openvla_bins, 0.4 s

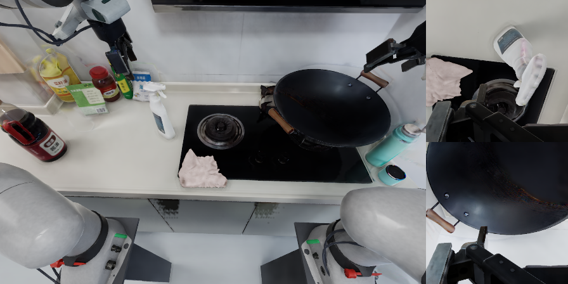R 432 -185 495, 6 12 99, -100 1 5, 88. L -247 -222 602, 11 51 85, -14 -84 52, 88. Camera 687, -1 -59 -81

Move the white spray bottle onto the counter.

128 128 128 128 128 128 255 149 139 161 120 146 172 254
